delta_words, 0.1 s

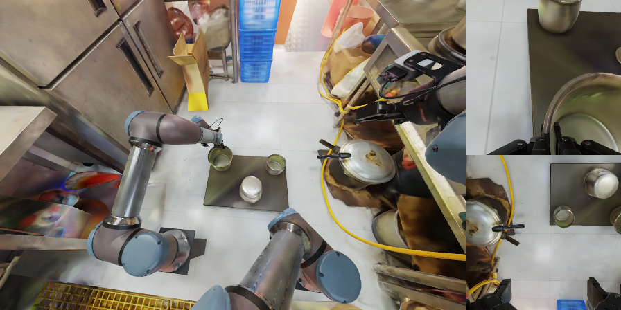R 354 325 276, 8 87 48, -99 3 11, 88. L -134 1008 638, 51 84 -20, -20 -11 -97, 8. Camera 1204, -5 87 49, 100 6 0

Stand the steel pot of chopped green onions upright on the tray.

R left 12 down 45 away 2 tipnear 4 cw 5 tipleft 4 L left 4 down 12 away 1 tipnear 1 open 18
